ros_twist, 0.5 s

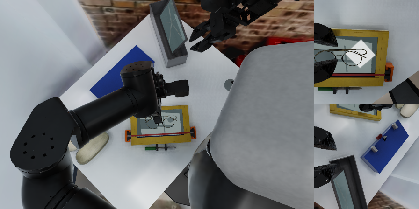R 331 -239 207, 35 36 -86, 71 -70 0, 29. L 247 18 56, -34 8 -94, -69 65 31, 27. Camera 183 100 854, 13 -14 -98, -72 -69 0

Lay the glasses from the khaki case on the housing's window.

right_twist: {linear: {x: 0.000, y: 0.000, z: 0.000}, angular: {x: 0.00, y: 0.00, z: 0.00}}
right_gripper: {position: 0.030}
left_twist: {linear: {x: -0.001, y: 0.001, z: 0.043}, angular: {x: 0.00, y: 0.00, z: 0.00}}
left_gripper: {position: 0.030}
